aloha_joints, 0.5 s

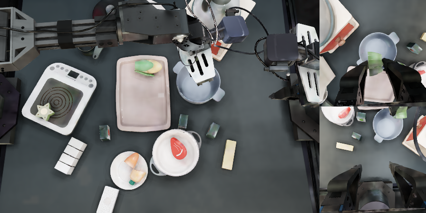R joints 5 -45 45 -4 68 6, 3 -256 212, 0 39 -92, 100 0 0, 54. L joints 5 36 -32 6 69 -11, 78 -112 136, 10 -31 -95, -96 -28 0, 28. Camera -200 -22 787, 26 0 -97, -1 -100 -1
[0.095, 0.634, -0.562, 0.097, 1.202, -0.186, 0.51, 0.086, -0.785, 0.788, -0.076, 1.180, 0.096, 1.00]

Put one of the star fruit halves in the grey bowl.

[0.104, 0.714, -0.755, 0.093, 1.289, -0.170, 0.00, 0.086, -0.785, 0.788, -0.076, 1.180, 0.096, 1.00]
